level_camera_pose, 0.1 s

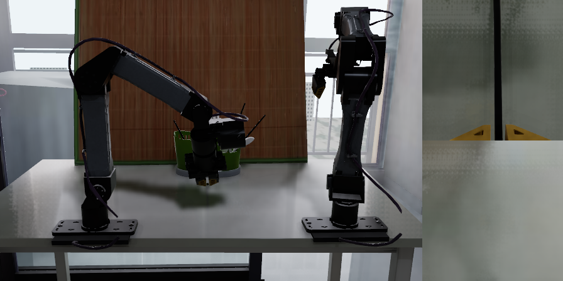R 371 187 1228, -3 90 44, 100 2 2, 93. L -12 391 1047, 5 83 55, 99 -10 6, 5. Camera 483, 0 26 97, 100 0 0
R593547557497590544600502502093 L497598512505583555599490506005

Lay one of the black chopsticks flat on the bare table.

L500603511507571570600492498000
